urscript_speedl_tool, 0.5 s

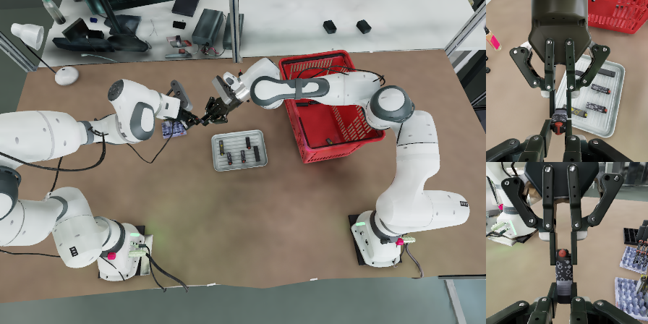R -169 932 599, -78 50 -38, -44 -1 90, 19. L -200 900 583, 49 84 24, 45 -1 -90, 19. Camera 1166, -1 91 41, 100 1 0

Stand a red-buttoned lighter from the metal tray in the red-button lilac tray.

speedl(in_tool([0.000, 0.000, -0.004, 0.00, 0.00, 0.00]), a=5) # right
rq_move(158) # right
speedl(in_tool([-0.009, -0.004, -0.005, 0.01, -0.01, -0.02]), a=5) # left
rq_move(255) # left
